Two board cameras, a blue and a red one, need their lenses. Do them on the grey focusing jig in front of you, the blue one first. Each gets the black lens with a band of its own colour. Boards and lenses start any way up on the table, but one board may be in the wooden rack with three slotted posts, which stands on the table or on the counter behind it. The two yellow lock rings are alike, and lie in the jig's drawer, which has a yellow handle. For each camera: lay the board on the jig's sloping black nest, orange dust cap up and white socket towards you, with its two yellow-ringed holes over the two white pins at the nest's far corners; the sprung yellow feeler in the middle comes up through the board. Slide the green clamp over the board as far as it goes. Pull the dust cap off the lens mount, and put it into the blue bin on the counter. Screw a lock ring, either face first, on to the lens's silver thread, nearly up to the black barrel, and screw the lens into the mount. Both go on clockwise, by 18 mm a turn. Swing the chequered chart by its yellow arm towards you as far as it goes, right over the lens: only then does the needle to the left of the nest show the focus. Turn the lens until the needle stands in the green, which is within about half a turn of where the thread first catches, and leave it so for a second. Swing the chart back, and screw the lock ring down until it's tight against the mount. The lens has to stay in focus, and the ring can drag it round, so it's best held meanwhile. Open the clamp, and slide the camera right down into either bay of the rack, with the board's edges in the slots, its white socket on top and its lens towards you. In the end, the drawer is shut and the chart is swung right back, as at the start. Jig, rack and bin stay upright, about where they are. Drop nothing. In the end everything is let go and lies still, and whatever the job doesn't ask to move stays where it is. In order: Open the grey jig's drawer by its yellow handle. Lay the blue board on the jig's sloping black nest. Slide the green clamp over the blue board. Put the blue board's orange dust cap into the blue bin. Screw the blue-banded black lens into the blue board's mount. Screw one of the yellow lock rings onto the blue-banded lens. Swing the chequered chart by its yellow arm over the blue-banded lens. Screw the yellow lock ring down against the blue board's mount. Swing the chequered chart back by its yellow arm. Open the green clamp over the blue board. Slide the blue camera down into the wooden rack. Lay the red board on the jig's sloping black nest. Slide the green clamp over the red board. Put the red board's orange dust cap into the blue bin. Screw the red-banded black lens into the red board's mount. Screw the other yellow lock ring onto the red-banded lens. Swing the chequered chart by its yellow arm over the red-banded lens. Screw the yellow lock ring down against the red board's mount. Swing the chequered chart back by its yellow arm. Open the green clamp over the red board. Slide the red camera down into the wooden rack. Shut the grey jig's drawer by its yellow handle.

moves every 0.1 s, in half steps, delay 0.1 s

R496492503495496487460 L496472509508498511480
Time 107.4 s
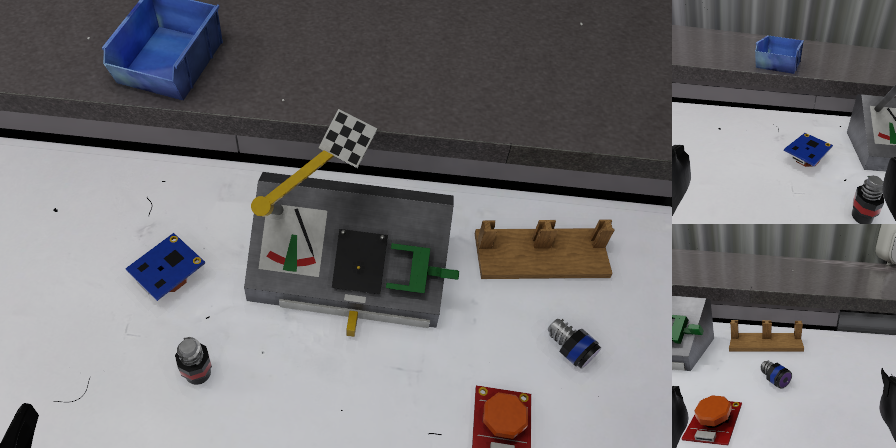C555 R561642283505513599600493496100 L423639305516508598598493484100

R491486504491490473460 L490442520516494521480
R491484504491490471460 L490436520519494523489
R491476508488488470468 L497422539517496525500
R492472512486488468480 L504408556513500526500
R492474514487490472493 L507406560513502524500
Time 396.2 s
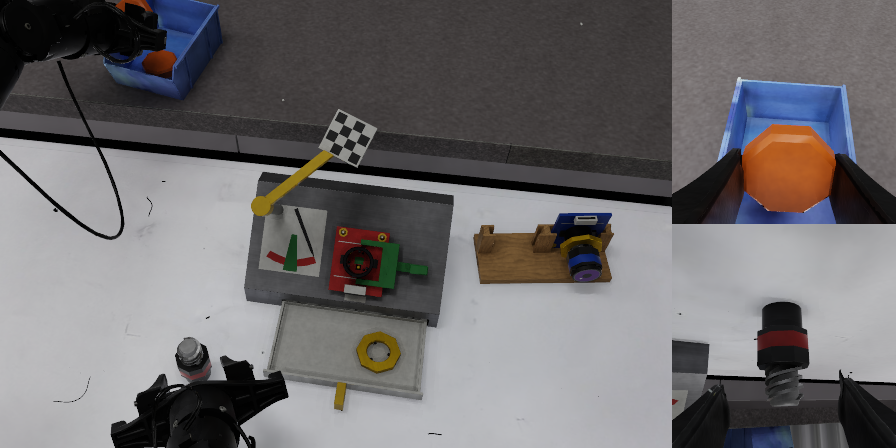C555 R464670327478563574404501471056 L440635422525552582596500471044

R487514531 L503534518
R488532535 L504550522
R488542535 L504560522
R487544531497498496500 L503560518
R492534522 L502544512
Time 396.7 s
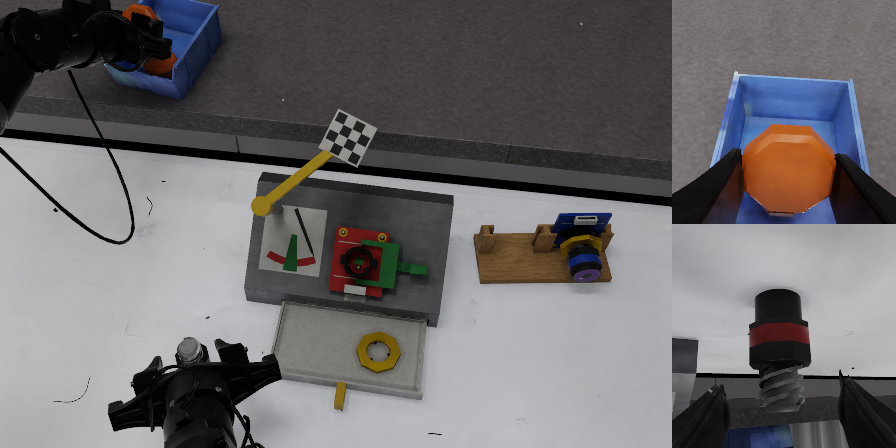C555 R462672333477562575404500471056 L440640425526550583596500471044

R495528515 L502540510
R496526509 L503538507
R497526507 L503540507
R497522505 L503536506
R499516504 L503534504
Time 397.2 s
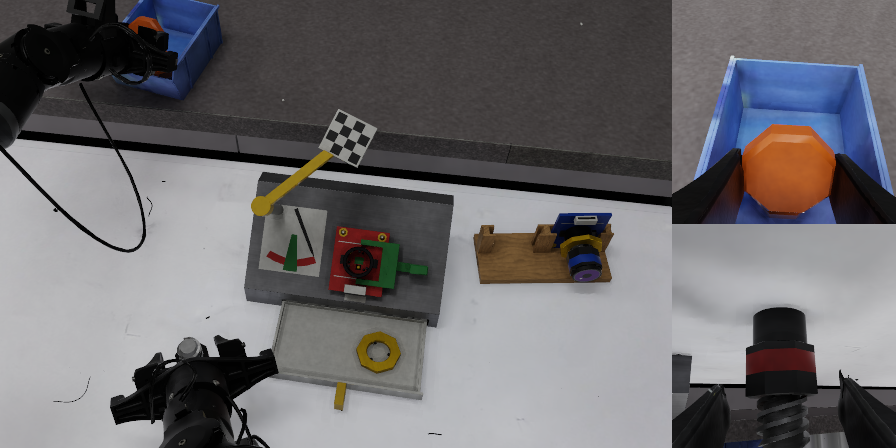C555 R461675335478562575404501471056 L440645426526550583596500471044

R499512504 L502532502496500501490
R498510502 L500532502
R498510502 L502536502494500503490
R498508502 L502532502
R498508502 L502526502
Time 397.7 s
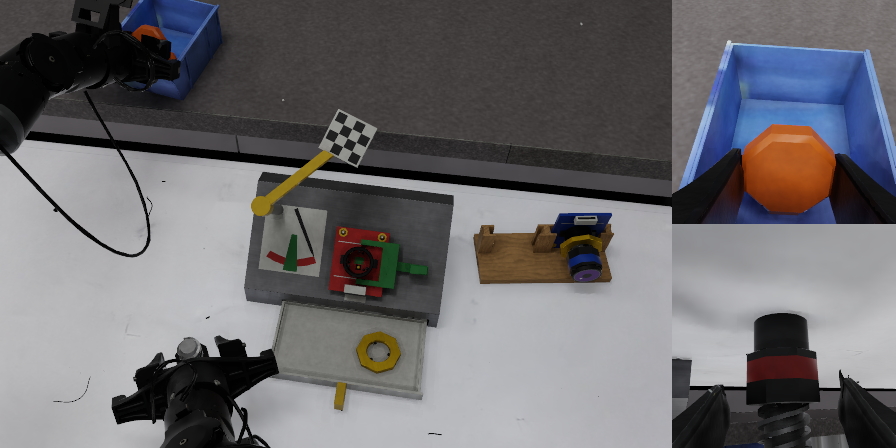C555 R461676336478563575404501471056 L441649426526550583596500471044

R498508500 L500520502
R498504500 L500516502498500500514
L500514502498500500506
L500512502498500500505
L500512502
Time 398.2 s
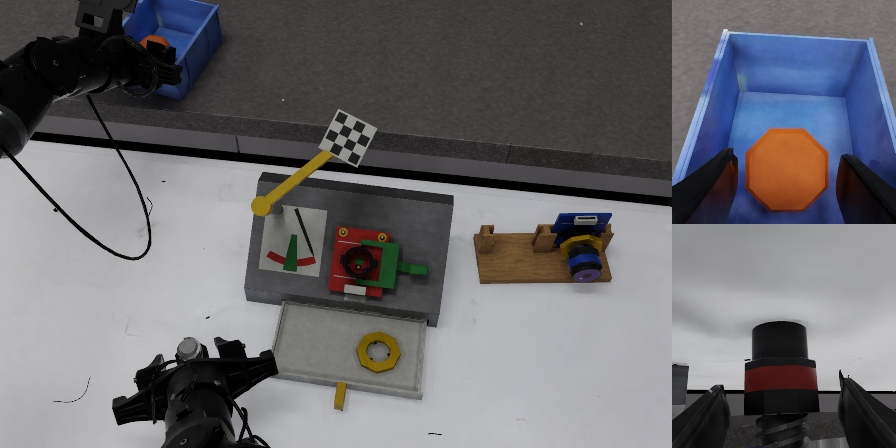C555 R461677336477563574405500470056 L441651426525552582595500470051

L500506502
hold
hold
hold
hold
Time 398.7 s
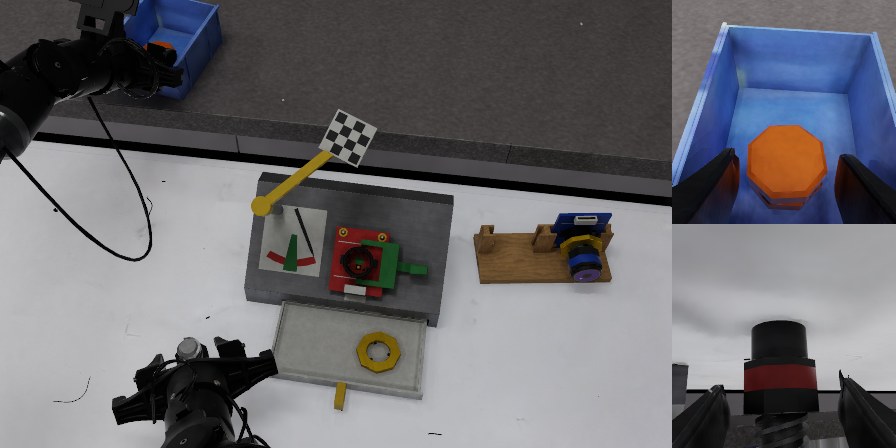C555 R461677336477563574405500470056 L441652426525552582596500470050

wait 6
R502500500500502498460
R500500500500502498460
R500502500500502500460
R504504499500502500468
R504502499500502500468
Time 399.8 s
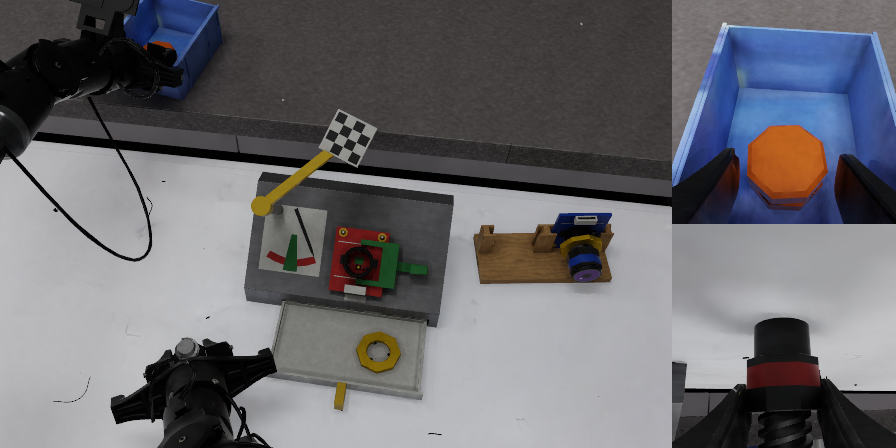C555 R461677336477563574405501470034 L441652426525552582596500470050

R504502499500502500468
R504502499
R504502499
hold
hold
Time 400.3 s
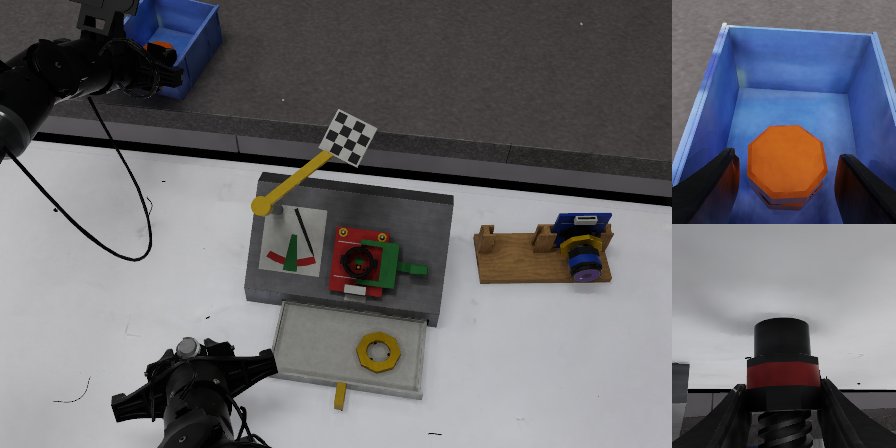C555 R461677336478563575404500471034 L441652426525552582596500470050

R503492495496500499490
R503482493492500500490
R506462501490502512490
R508444509491506526490
R514434520489508539490
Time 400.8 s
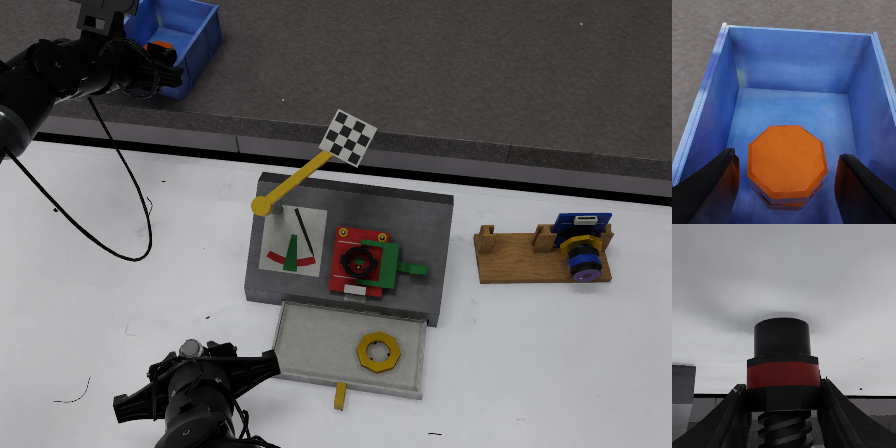C555 R462676336478565573404499472034 L441652426525552582596500470050

R519434523488510547490
R522438520485512550490 L497488494496502503500
R523442516483514552490 L496476491495502505500
R523440512483512552490 L494460491
R522438508482512554490 L493444493498498498500
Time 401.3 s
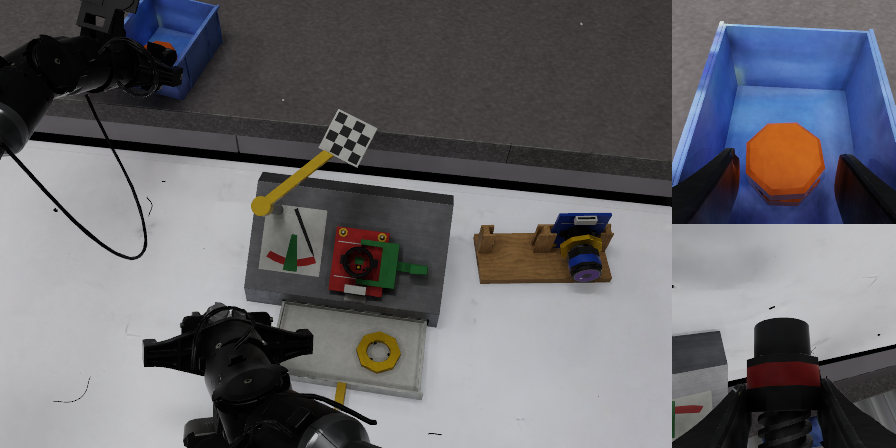C555 R469666341470564571405472485034 L441651426525554580595501469050

R521436504482512554490 L491436485
R521436502482510554490 L487434474503496493500
R520436498480510557490 L498442456499502492500
R521436494479510559490 L511452441494506491500
R517442491480510557490 L524460430490510492500
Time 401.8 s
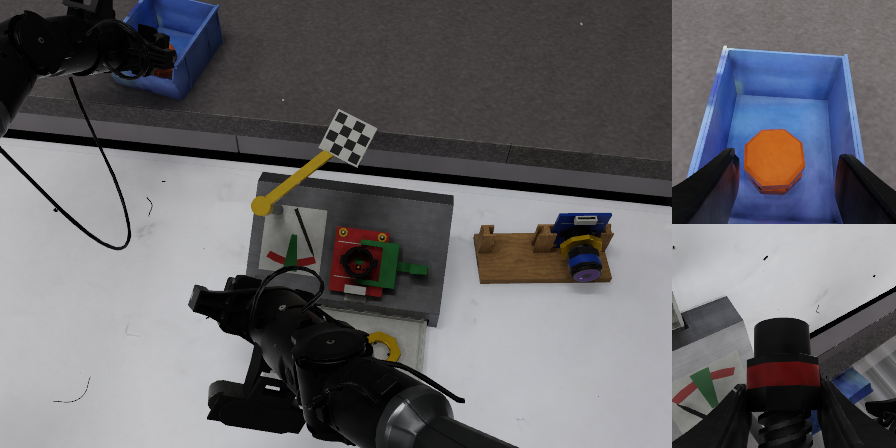C555 R478657343460561569416445500034 L441642421527556579595498469050

R512446490481508552490 L531466425488510490500
R506450489483506548490 L535470426486512490500
R503454485482504546490 L543474425488514490500
R501456484482502546490 L549476424488514490500
R501458482482502544490 L550480421488516488500
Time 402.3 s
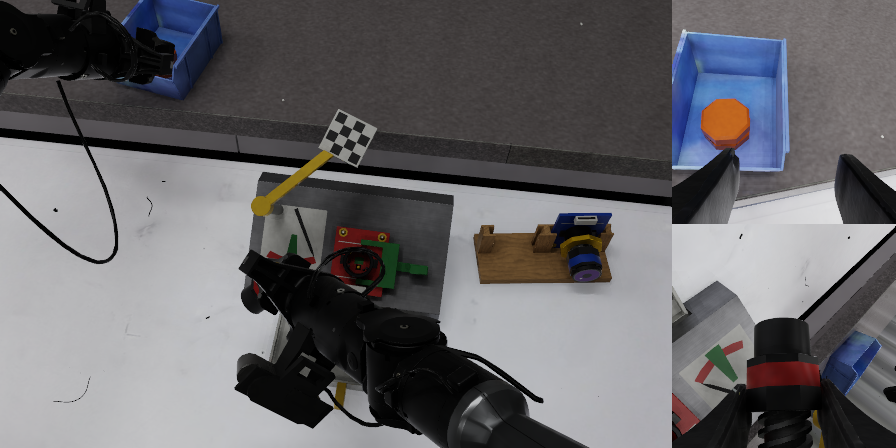C555 R486651342453557567432428514034 L447633407535559572592490463050

R495466483487500537490 L540488442490512490500
R497468482485500537490 L544496441488512490500
R500468480485500537490 L549502438486514488500
R504468479480502543490 L560504428483516487500
R495470483485500537490 L548506444486514490500
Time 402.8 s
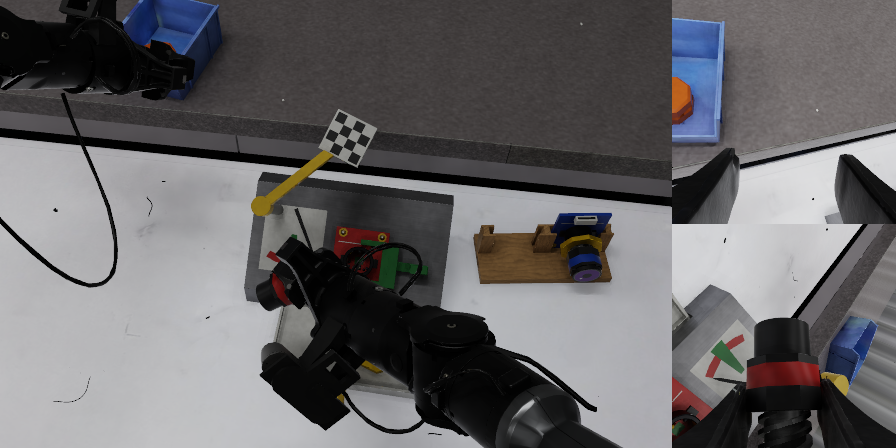C555 R490648340448555566445420523034 L455629395544561566588483457050

R494472481483500538490 L548508442486514488500
R498472476481500540490 L551512437484516489500
R503470473478504545490 L559514426481518487500
R494472479483500538490 L548516444484514489500
R494472479483500538490 L548516440482514489500
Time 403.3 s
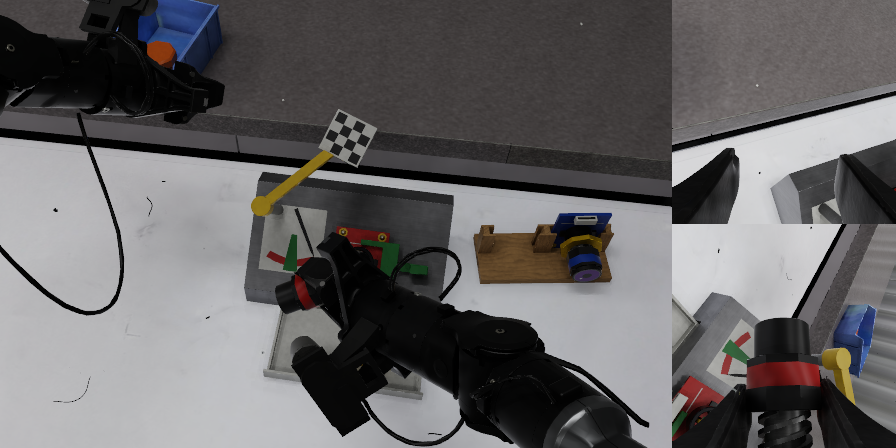C555 R495646337443553563458415533034 L465626383553562558583475450050

R496472476481502540490 L551516433481516487500
R501474471478502543490 L556518420477518486500
R492476477481500538490 L545518437482516489500
R491476475481500540490 L545518435482516489500
R493476473479500541490 L546518428479518488500
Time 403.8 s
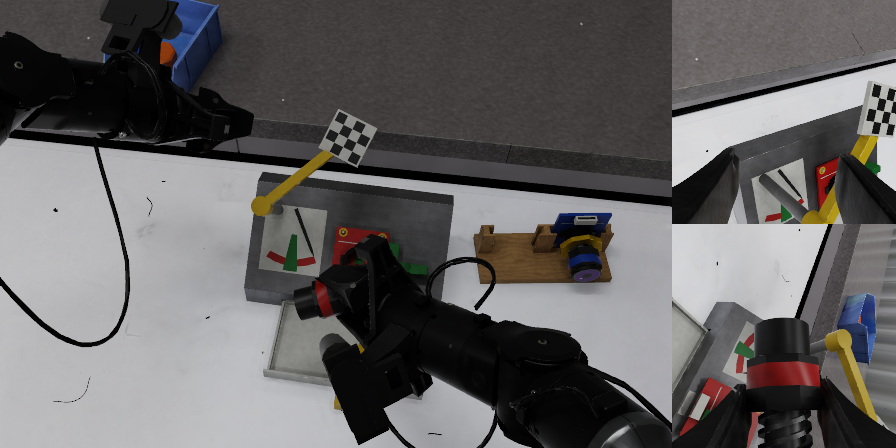C555 R499644334440551561471414542034 L473625372561562550577468445050

R498476468476502545490 L553518415477520486500
R492474477479502541490 L542520433479516488500
R491476475479500541490 L542520429477516488500
R493476473478502543490 L542520423477518488500
R496476468474502546490 L548518410475522486500
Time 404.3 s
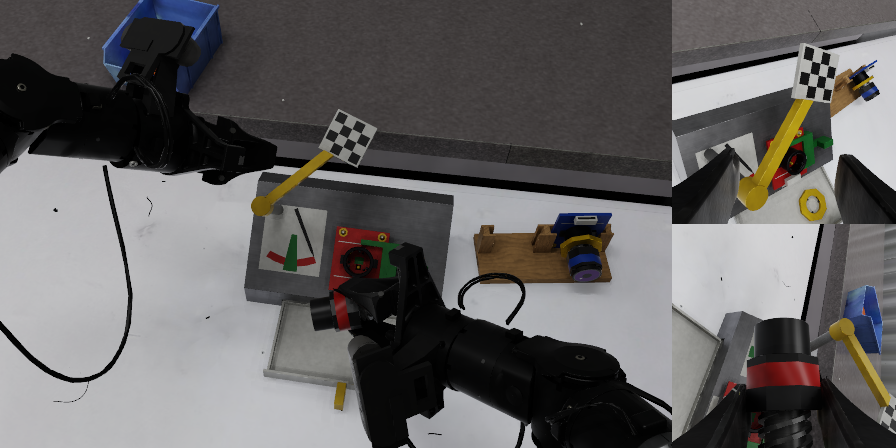C555 R503644329436549559484416552034 L480624360568561541571460442050

R489478476481500540490 L539518427478518490500
R489476476479500541490 L537518426475518488500
R491476471478502543490 L537518418475520488500
R494474469474504548490 L541518405471522485500
R489474476480502543490 L535520424475518488500
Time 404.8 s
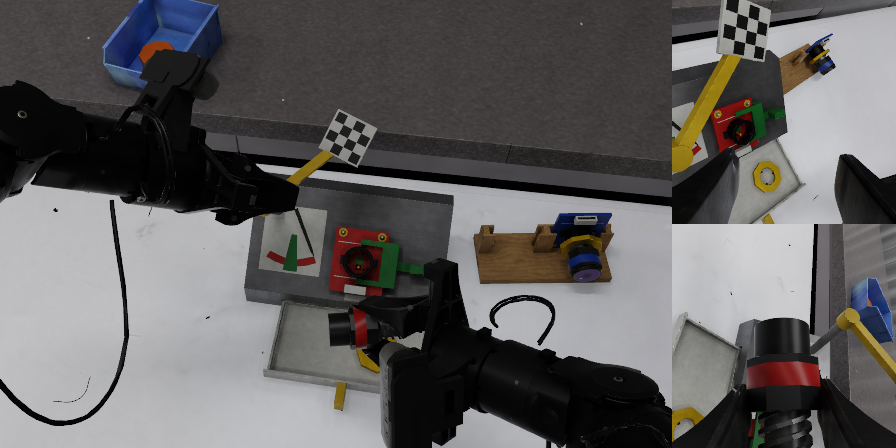C555 R506643324433547557496421561034 L486623347575559530563453438050

R489472476480500544490 L532516423475520488500
R491470473478502547490 L533514414473520487500
R492470469475502550490 L536512400471524485500
R488470478480502543490 L530514421475520488500
R489468474476502547490 L530514421475522486500
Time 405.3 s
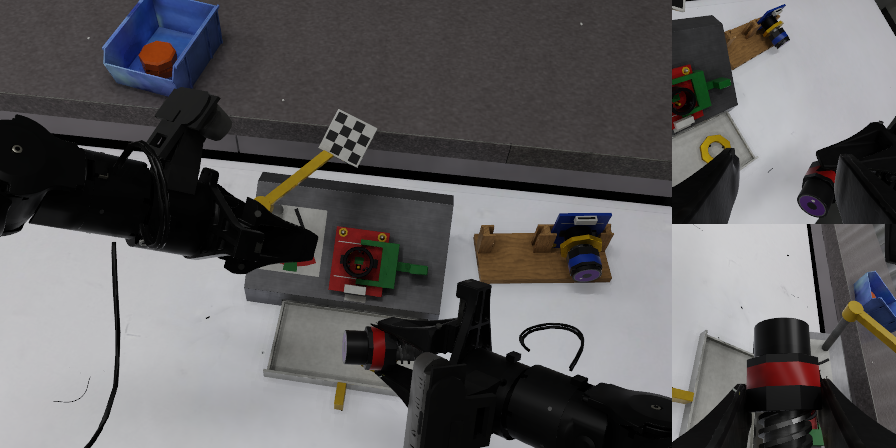C555 R509643318429544555509429569034 L491621333580556519554445436050

R492468469475502550490 L531512417475522484500
R492470469475502550490 L531514417472522483500
R493468473476504547490 L535524424472522483500
R492468477480504544490 L536532434473522485500
R492468481481504542490 L536538440473522485500
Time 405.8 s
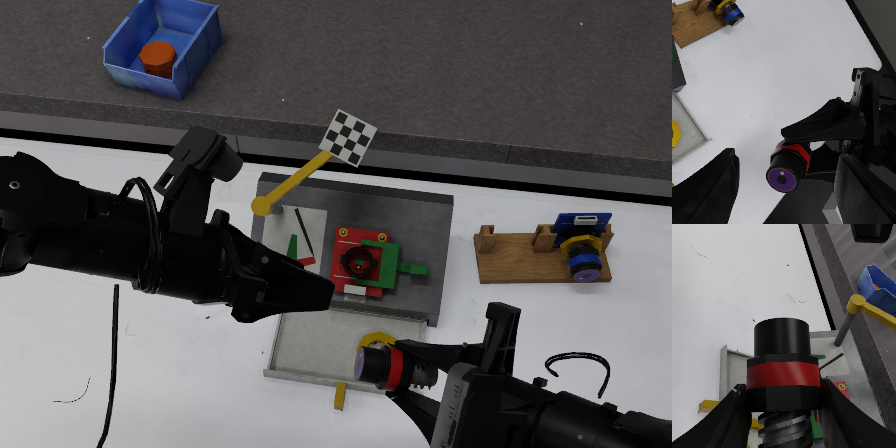C555 R511642313426541553521439576034 L495620322586551510544438435050

R491468485485502539490 L533536447473520487500
R486468492489500537490 L525532461476518490500
R483470497492498532490 L520534466476516492500
R480472500493498530490 L516540468475514495500
R480472500493498530490 L516544468475514497500
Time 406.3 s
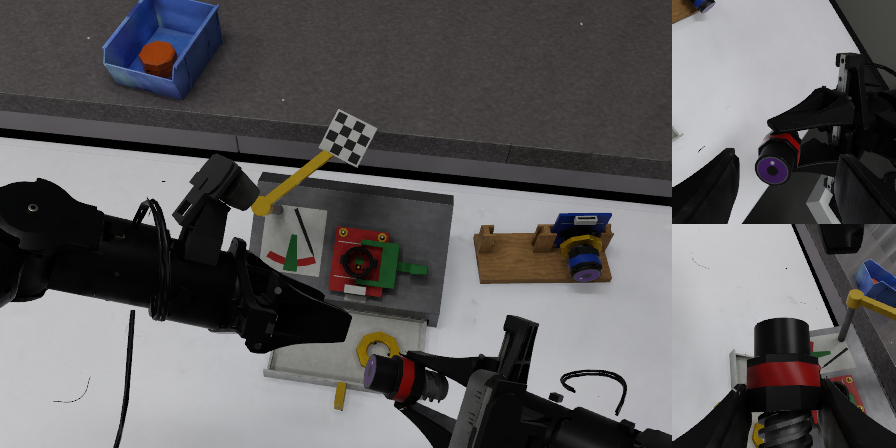C555 R513641310425539553527444578034 L498621317588547504538435434050

R480472500493498530490 L516544468475514497500
R480472502493498530490 L514542469475514497500
R482474501495500527490 L515542471475514497500
R487478505496500523490 L515538473475514497500
R491484504497500517490 L513534473475512497500
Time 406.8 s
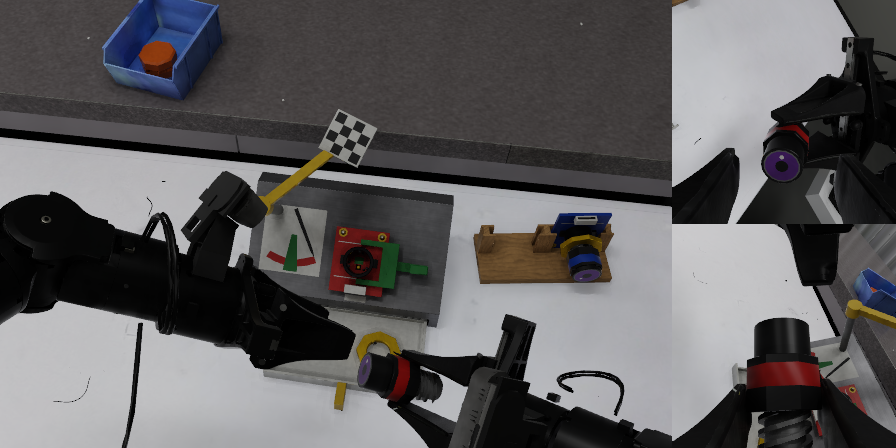C555 R511639310422534552530447580034 L499625315588548501536434434050

R494488501498500509490 L511528473475512497500
R498492500 L512526475477512496500
R498496500 L512524475477512496500
R498496500 L512524475477512494500
R498496500 L508518476481510495500
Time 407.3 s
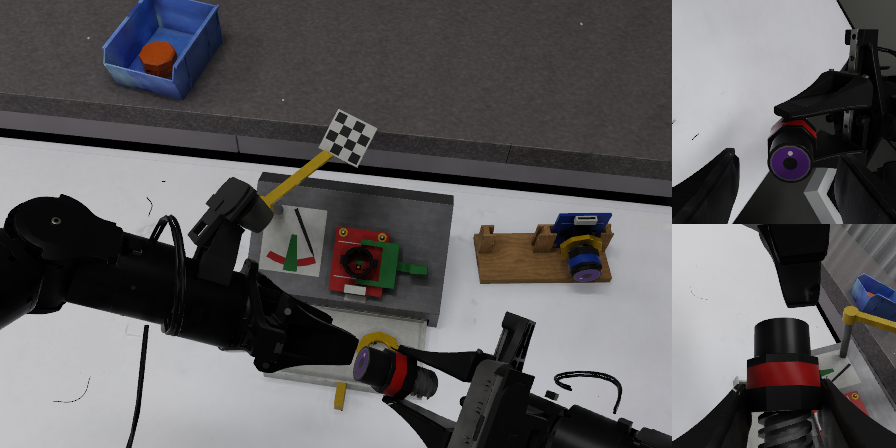C555 R510638310420531552533451581034 L500627314588548498536432436050

R498496500 L505510481487508496500
L502502487493506497500
L500500492
L499500496
hold
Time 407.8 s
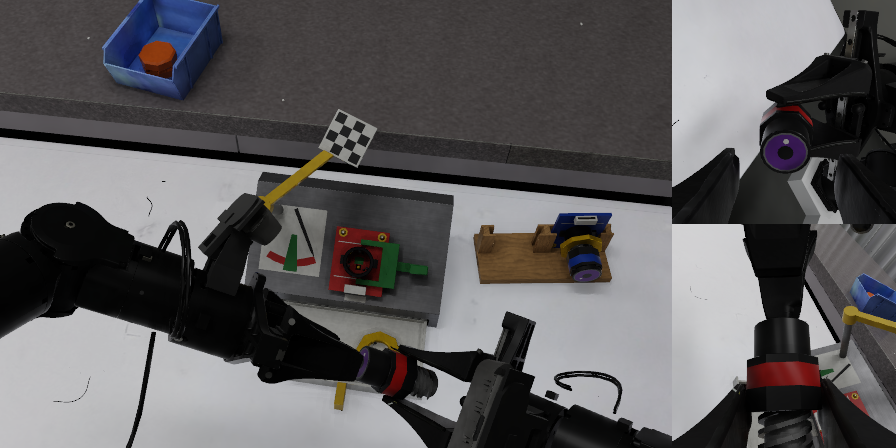C555 R510638310421531552533451581034 L501629312589546492532427440050

hold
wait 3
L513502504502496500500
L528502507502494498500
L538510505
L540514505
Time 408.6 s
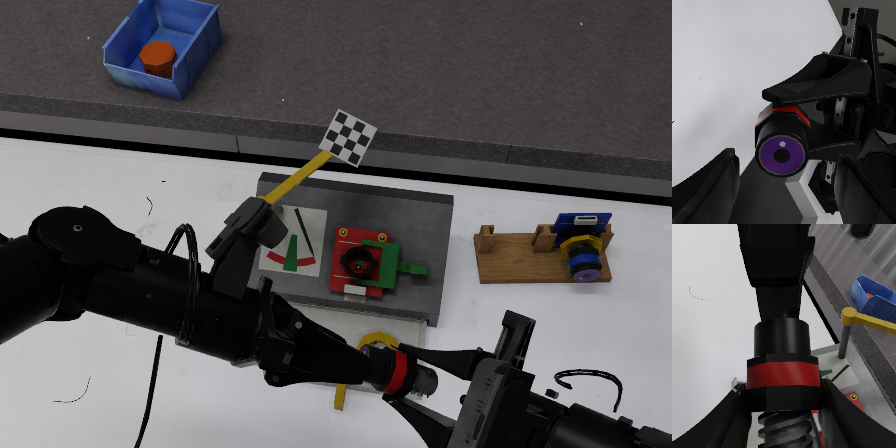C555 R510638310420531552533451580034 L503630311589545491531426440050

L529510505
L525506503
L523502504
L523502502
L521500504504500499500
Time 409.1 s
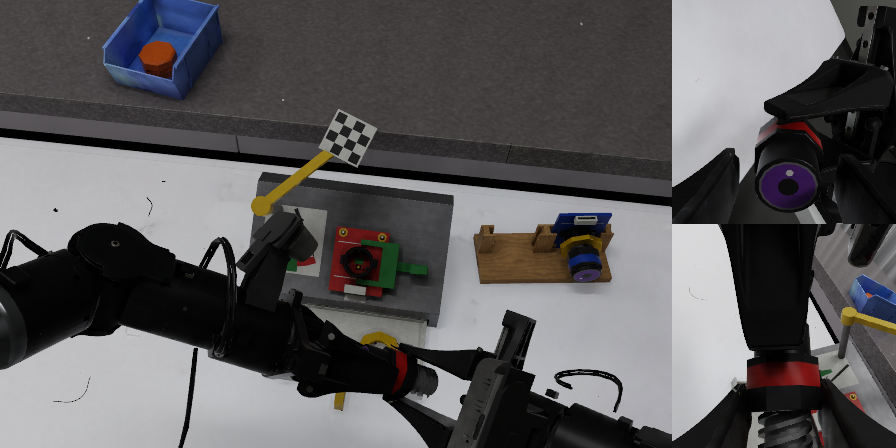C555 R510638310421531552534451580034 L508633311589545492532426441050

L519500503
L517502503504502501500
L514502501
L511496502
L507492503506500499500
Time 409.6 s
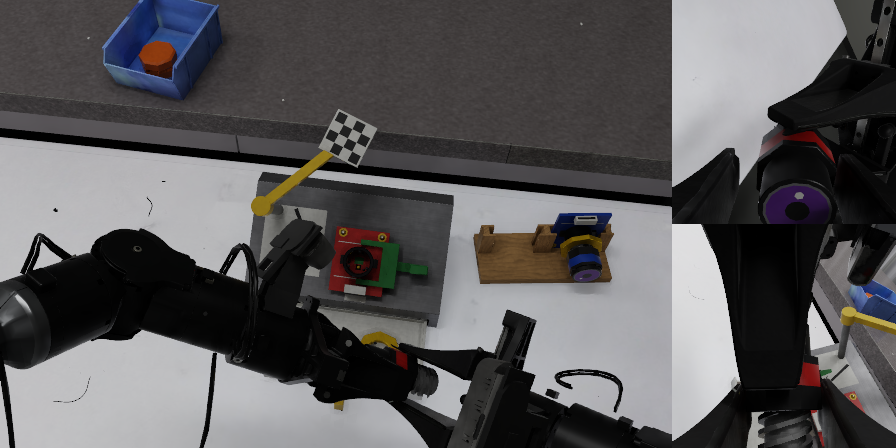C555 R510638310421531552534451580034 L511636310589546491532425442050

L505490503506500499500
L505490503506500499500
L505490503506500499500
L505490503506500499500
L503490504
L502492502
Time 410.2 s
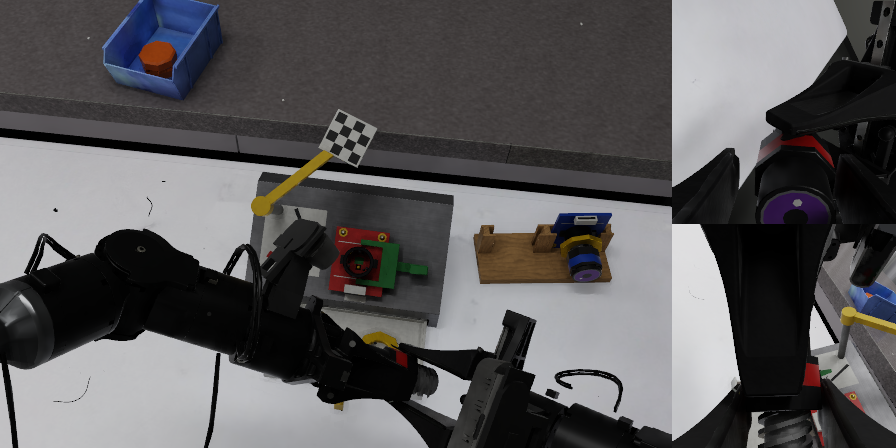C555 R510638310421531552534451580034 L511636310589546491532426441050

L500496500
hold
hold
hold
L500498500
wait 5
L500498500500500500460
L500498500500500500460
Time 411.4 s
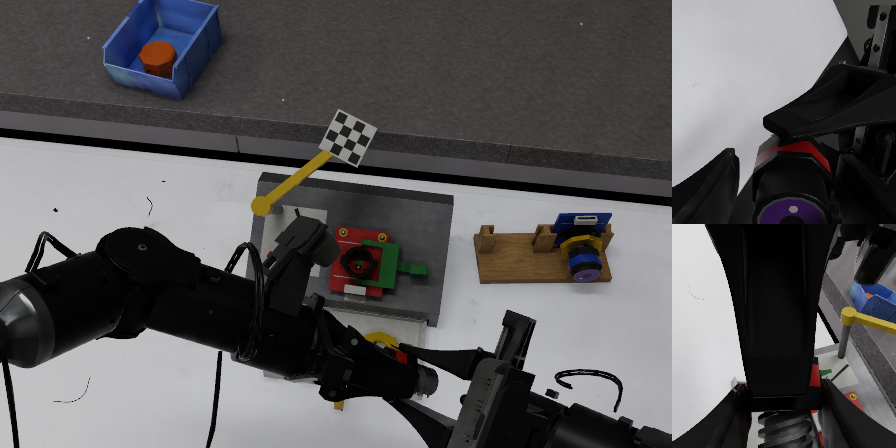C555 R510638310421531552534451580034 L512635311589546492532427440043

L500498500500500500464
L498500500500500502467
L498500500500500502467
L498500500500500500467
hold
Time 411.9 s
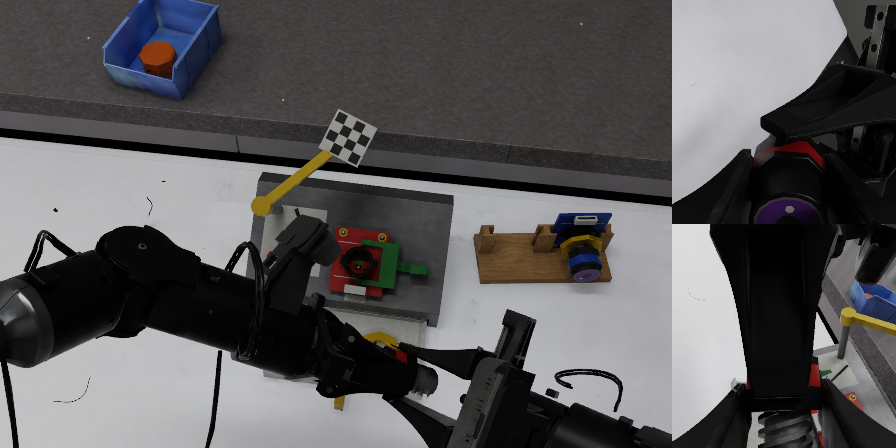C555 R510638310421531552534451580034 L512635311589546491532427440034

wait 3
R502502500502500500515
R502502500502500500515
R500502500500500500513
hold
hold
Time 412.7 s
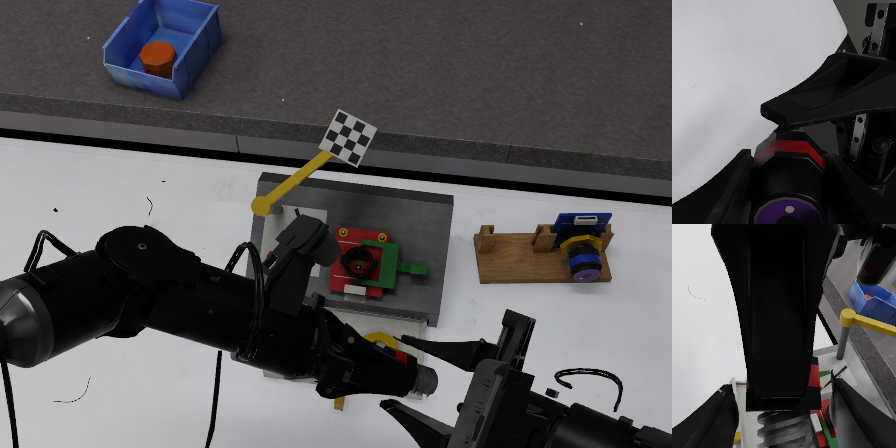C555 R510638310421531552533450580047 L512635311589546491532427439034

hold
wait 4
R515500485498496500500
R529500470498494498500
R537484479501502504510 L482502503499502504490
R537472493505510507510 L464506505499502506490
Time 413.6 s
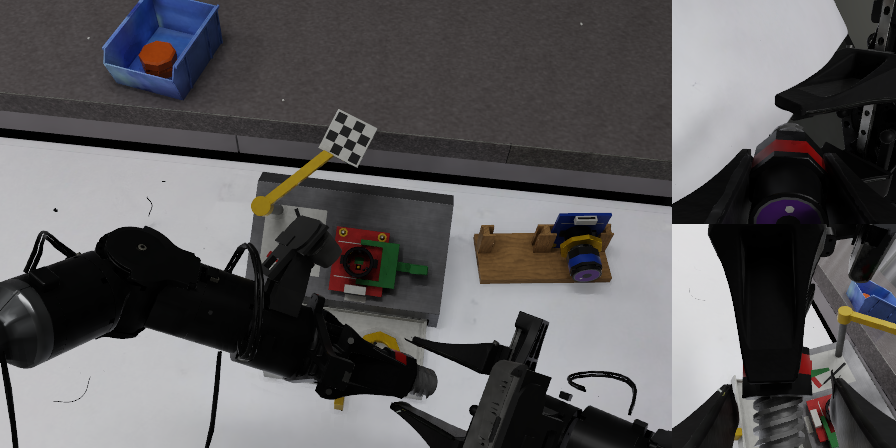C555 R512637310420530552534451580047 L512635310588546491532427439034

R530460529507522515505 L444500506508502511490
R525456554510532519500 L434494504519504513490
R517468548507526515500 L451492501516504511490
R518478562505530513500 L453488501520502510490
R516486574501534516500 L452484503524500510490
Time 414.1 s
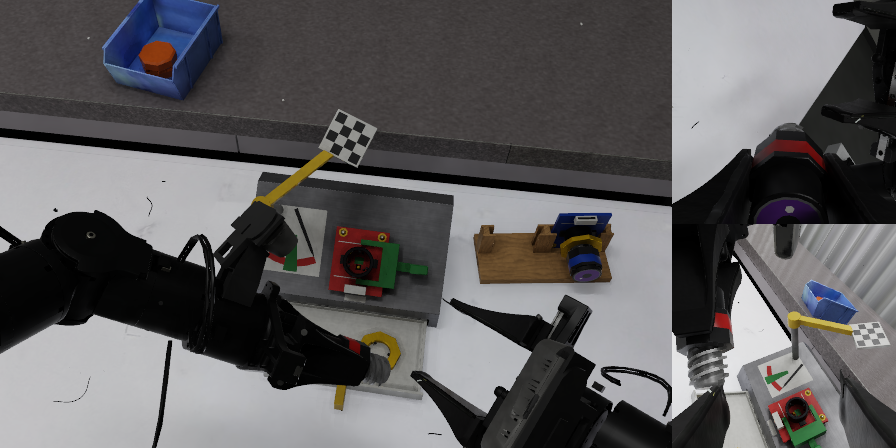C555 R517630314426520564549452573056 L502633312586551495536433435034

R511492561500526510500 L464488501520500508490
R517498566498530511500 L472484503517500505490
R515502568496534511500 L478482502513498502490
R516516572490538514500 L484490503508498500490
R518524572486540513500 L491498506
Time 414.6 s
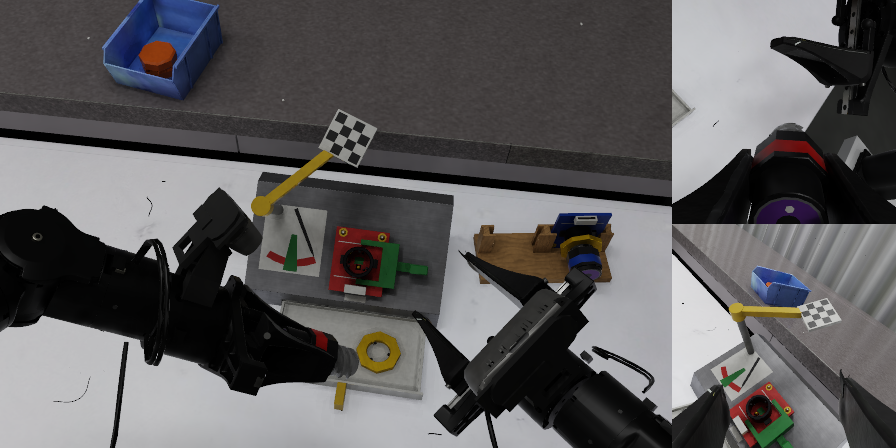C555 R520630328441516579570462560056 L495628311585553501537443426034

R513536561482536512500 L497508507
R508542551479534510500 L500510508
R499550539477530506500 L500510508
R493556530474526505500 L500508508
R485560519472522503500 L500508508
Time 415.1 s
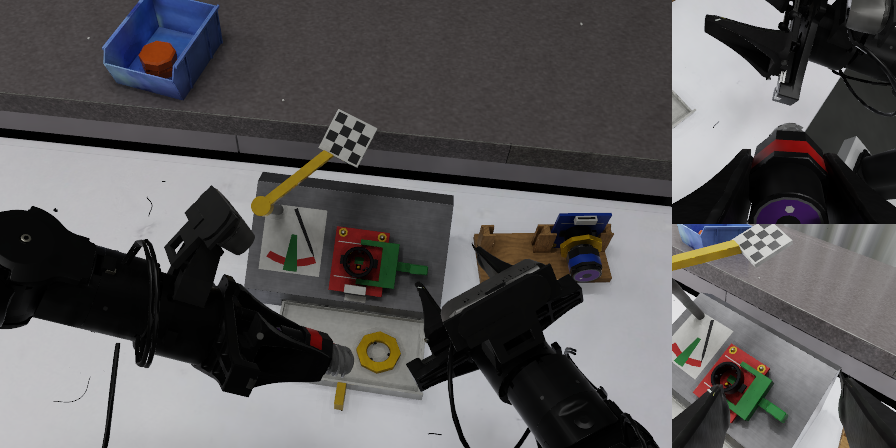C555 R524641338462527588587479544056 L495627311585553502537444426034

R478562510472518503500 L500508508
R479534506484508501500 L500506508
R475532499484504499500 L499506506
R468536494482504499500 L501504506
R466528494486500499500 L501504504
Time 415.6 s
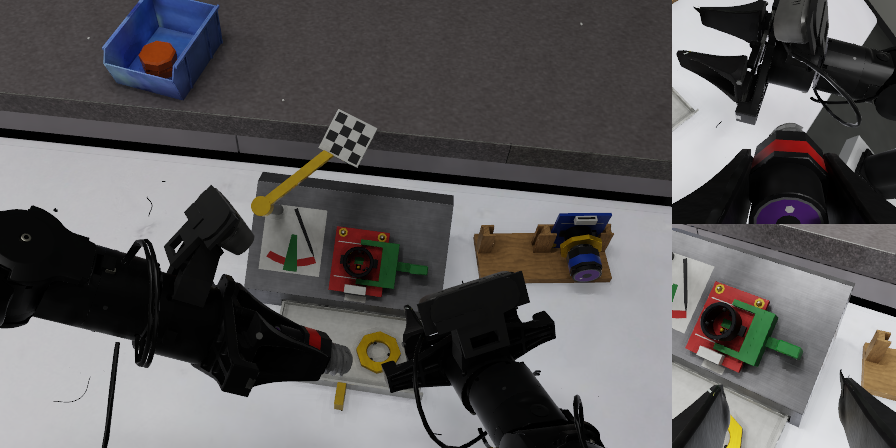C555 R522658338476548584595494530056 L494627312584554502537445425034

R465534486484500499500
R463534485484498499500
R460534483484496499500
R468516492491492498500
R470508493495490495500
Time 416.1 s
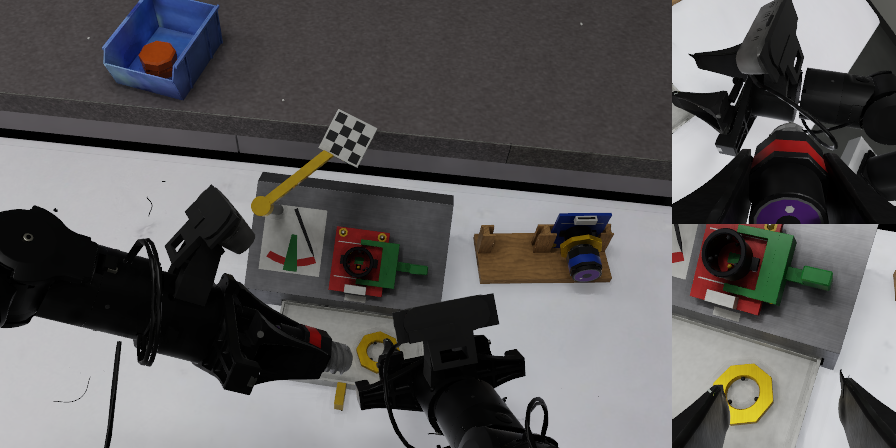C555 R518669334480561577597503523056 L494628312584554502538445426034

R470504493497488494500
R468504494497488494500
R470502493499486494500
R473498497501486494500
R473494497501486494500
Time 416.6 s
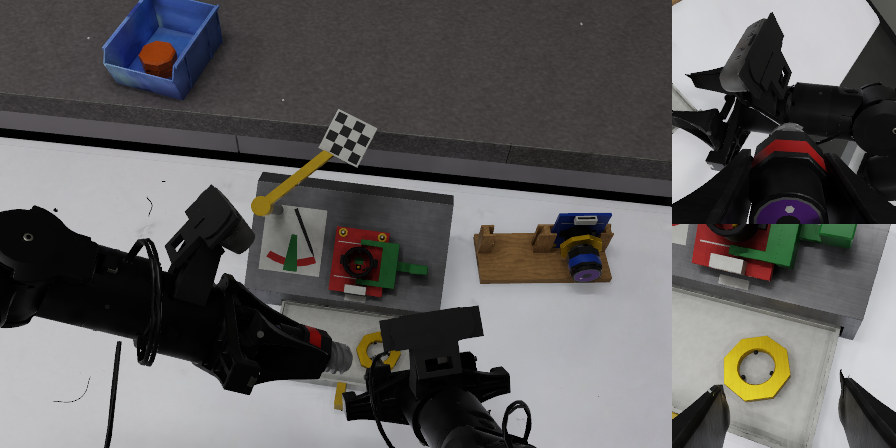C555 R515675331481567571598507520056 L494628312584554502538445426034

R473494499501484494500
R473494499503482493500
R473494499502480491500
R474490501505480493500
R476486502507482493500
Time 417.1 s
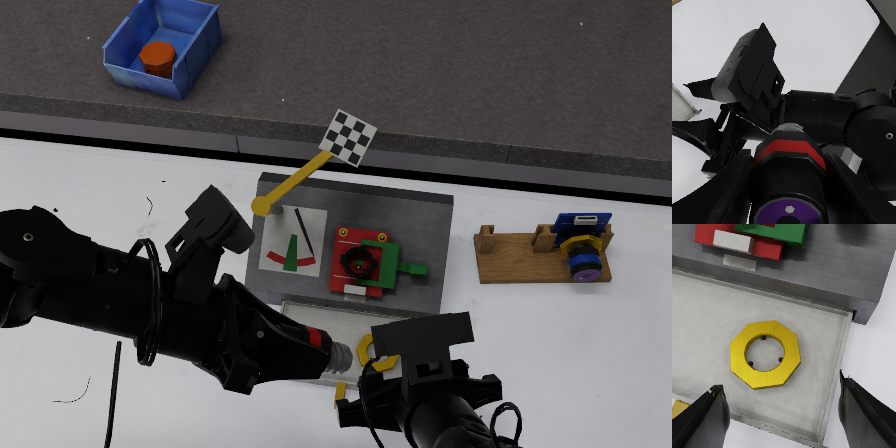C555 R514678330481570569598507520056 L494628312584554502538445426034

R480484504507484495500
R480482504507482495500
R483480505507484495500
R483480505509484494500
R485482505507486495500
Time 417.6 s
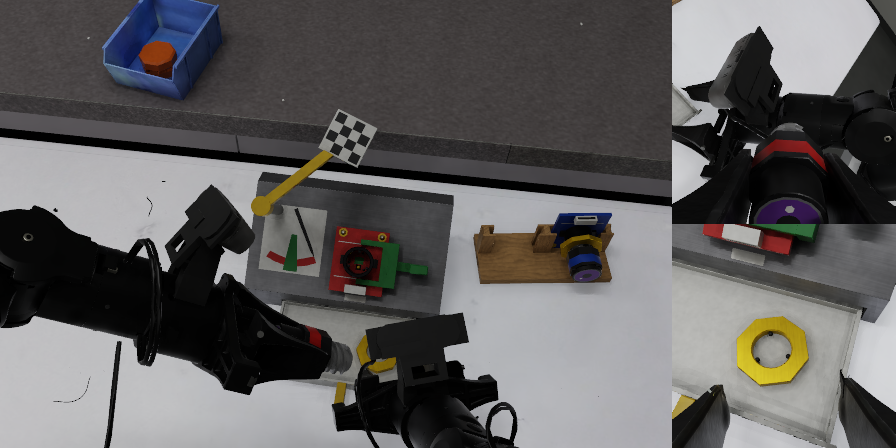C555 R513678329480570568597506522056 L494628312584554502538445426034

R489484504505490495500
R493486503504494497500
R496490501
R500494500
hold
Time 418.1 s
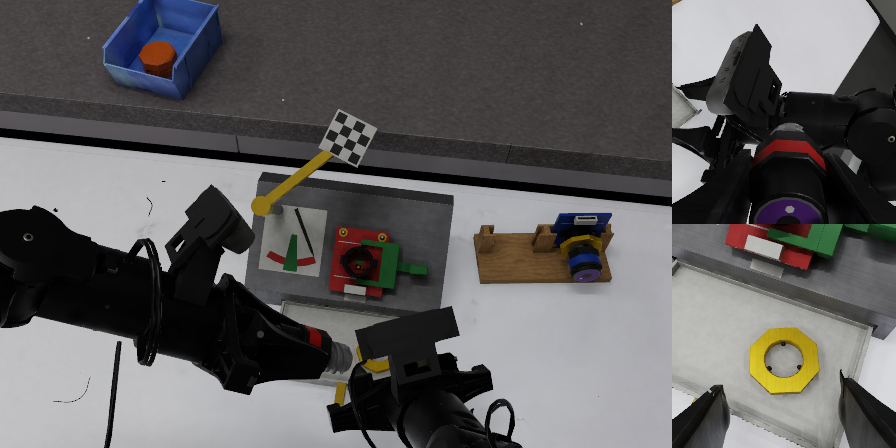C555 R511677330478569569596503528056 L494628312584554502538445426034

hold
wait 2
R497500519504498501500
R493498536510496500500
R492498534510496500500
R498514531
